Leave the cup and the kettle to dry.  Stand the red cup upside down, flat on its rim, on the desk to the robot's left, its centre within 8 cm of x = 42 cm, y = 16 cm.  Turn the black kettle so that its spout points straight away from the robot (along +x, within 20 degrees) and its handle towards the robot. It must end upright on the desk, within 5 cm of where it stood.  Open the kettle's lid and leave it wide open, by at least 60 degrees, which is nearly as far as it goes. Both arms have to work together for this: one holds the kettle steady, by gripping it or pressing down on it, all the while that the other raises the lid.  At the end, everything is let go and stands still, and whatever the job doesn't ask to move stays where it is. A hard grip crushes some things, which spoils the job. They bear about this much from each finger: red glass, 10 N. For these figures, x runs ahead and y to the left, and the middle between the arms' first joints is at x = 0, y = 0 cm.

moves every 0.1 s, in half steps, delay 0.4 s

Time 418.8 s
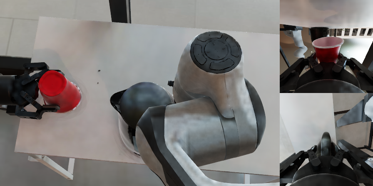C572 R524707304500600501478501403070e552586204 L452729326598484494506499600077e420634294

L495498492
L495498494
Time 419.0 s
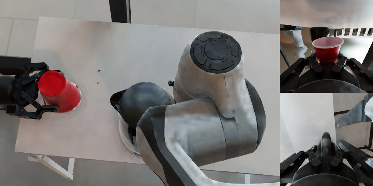C572 R524707305500600501478501403070e552586204 L452729326598484494506499600077e420634294

L498498496
L498498496
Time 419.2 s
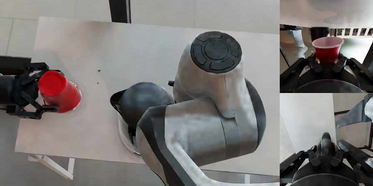C572 R524707305500600501478501403070e552586204 L452729326598484493507499600077e419634294

L500498496
hold
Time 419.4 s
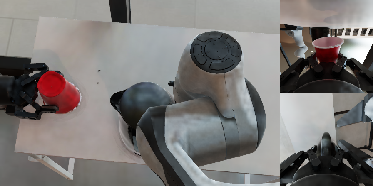C572 R524707305500600501477501403070e552586204 L451729326598484493507499600077e419634294

hold
hold
R500500500498502500460 L500508498
